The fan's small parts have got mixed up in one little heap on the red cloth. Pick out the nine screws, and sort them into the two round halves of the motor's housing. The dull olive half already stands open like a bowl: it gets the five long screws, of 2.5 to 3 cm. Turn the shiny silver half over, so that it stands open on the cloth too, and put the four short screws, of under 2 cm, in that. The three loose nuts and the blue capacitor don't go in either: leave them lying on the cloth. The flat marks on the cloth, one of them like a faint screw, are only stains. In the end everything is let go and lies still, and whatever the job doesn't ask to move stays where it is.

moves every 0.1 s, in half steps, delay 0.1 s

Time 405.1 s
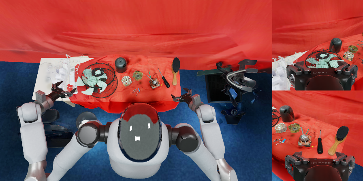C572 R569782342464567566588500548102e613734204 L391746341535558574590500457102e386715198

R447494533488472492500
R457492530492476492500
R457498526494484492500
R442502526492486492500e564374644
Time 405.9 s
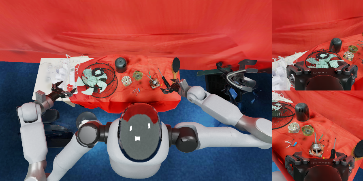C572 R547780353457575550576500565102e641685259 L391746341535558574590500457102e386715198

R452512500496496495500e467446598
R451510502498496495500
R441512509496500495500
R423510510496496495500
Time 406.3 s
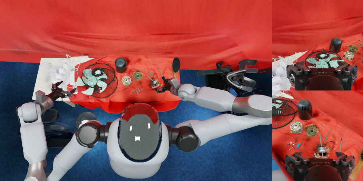C572 R537783354460579547576499565102e633671283 L391746341535558574590500457102e386715198

R452508506
R450506507497498497500
R439510512495502498500
R423508514497498497500e440506586
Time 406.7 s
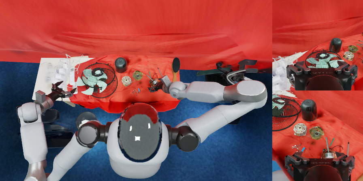C572 R525784356462581544576500565102e624669300 L391746341535558574590500457102e386715198

R451506509
R451506509498500496500
R441512511496502495500
R422510513497498497500
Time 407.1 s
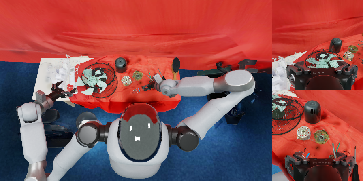C572 R516786358464583543576499565102e616669312 L391746341535558574590500457102e386715198

R452506510
R453514508499500498500
R444526507497502497500
R431530507497498497500
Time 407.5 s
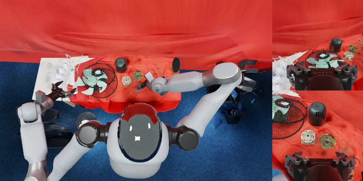C572 R503789360466585541576499565102e603671323 L391746341535558574590500457102e386715198

R458518508
R465518505497500499500
R467524504e469532525
R463524501e469534525
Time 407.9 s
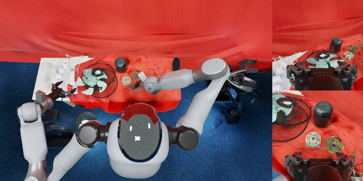C572 R494793361467586539576500565102e593675331 L391746341535558574590500457102e386715198

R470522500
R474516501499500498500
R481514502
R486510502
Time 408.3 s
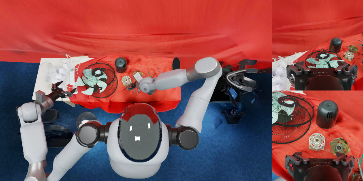C572 R488797361467586539576499565102e588680334 L391746341535558574590500457102e386715198

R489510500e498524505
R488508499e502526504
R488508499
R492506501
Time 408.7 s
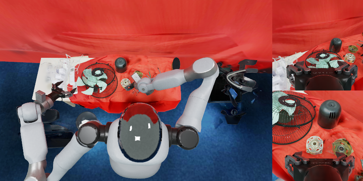C572 R486799361468586539576499565102e586683336 L391746341535558574590500457102e386715198

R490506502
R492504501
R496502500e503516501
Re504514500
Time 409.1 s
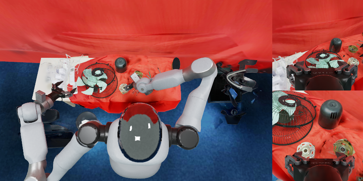C572 R485800361468586538576499565102e585685336 L391746341535558574590500457102e386715198

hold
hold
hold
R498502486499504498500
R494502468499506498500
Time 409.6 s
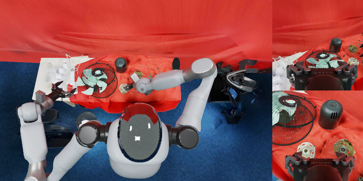C572 R485800361468586539577499564102e586686336 L391746341535558574590500457102e386715198

R485502447498506501500
R488504444498506501500
R488504448498504501500
R489502457498504501500
